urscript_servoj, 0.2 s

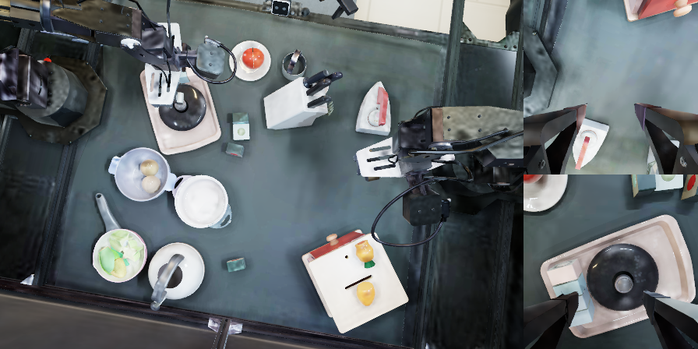R joints 10 -10 34 -1 60 6, -56 -172 109, 0 10 -100, 100 10 1, 59. L joints 8 -22 37 7 78 -104, 51 254 152, 11 7 -99, 34 -94 -2, 51. Camera 165 37 785, -9 -2 -100, -17 99 0
servoj([0.1807, -0.1818, 0.5872, -0.0201, 1.0451, 0.1086]) # right
rq_move(4) # right
servoj([0.1459, -0.3859, 0.6431, 0.1214, 1.3584, -1.8222]) # left
rq_move(41) # left

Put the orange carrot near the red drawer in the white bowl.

servoj([0.1047, -0.1201, 0.6681, -0.0004, 0.9811, 0.0307]) # right
rq_move(0) # right
servoj([0.3822, -0.3021, 0.5180, 0.1876, 1.3847, -1.7189]) # left
rq_move(36) # left
